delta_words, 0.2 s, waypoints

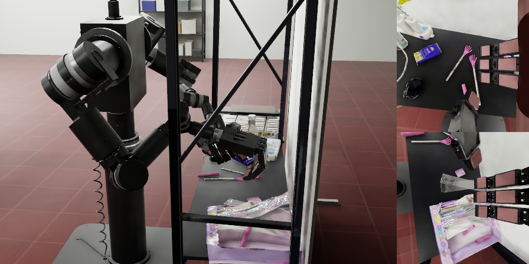R 193 706 1565, 66 40 64, 41 52 -75, 32, tips -22 93 158, -36 125 154, -39 144 129, -36 164 103. L 86 822 1911, -46 82 -35, -81 -23 54, 46, tips -22 -99 155, -28 -145 160, -35 -165 135, -34 -184 108. Camera 925, 0 34 94, 100 0 0

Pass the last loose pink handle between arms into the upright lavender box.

R right 0 tipaway 0 close 1t500500500i500500500m500500500r500500500 L left 9 down 12 away 1 tipnear 3 cw 12 close 1t500500500i500500500m500500500r500500500
